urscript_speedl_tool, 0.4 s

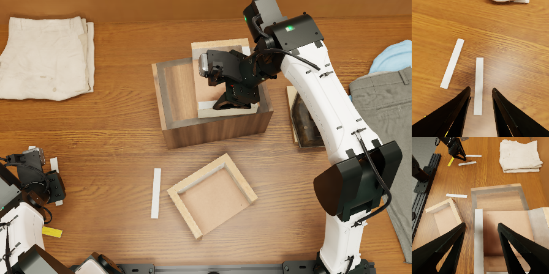R 20 670 348, -63 78 -6, -7 1 100, 57. L -396 852 203, -13 84 53, 96 -2 27, 38. Camera 907, -1 94 35, 100 1 0

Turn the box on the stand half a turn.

speedl(in_tool([-0.036, -0.020, 0.026, 0.00, 0.03, -0.08]), a=5) # right
rq_move(95) # right
speedl(in_tool([0.000, 0.000, 0.000, 0.00, 0.00, 0.00]), a=5) # left
rq_move(154) # left
